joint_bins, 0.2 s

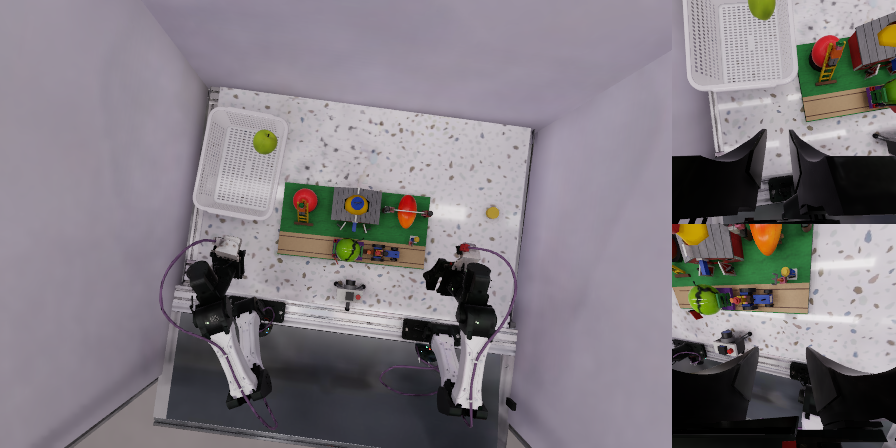R joints 1 62 71 -71 -16 9, 207 -245 220, 43 28 -86, 1 -95 -31, 60. L joints 26 47 62 -61 24 23, 205 338 239, 75 -9 -65, -13 -99 0, 30. Camera 274 52 1429, 4 1 -100, 13 -99 -1

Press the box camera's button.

90 109 118 137 116 91 177 128 128 128 128 128 128 89
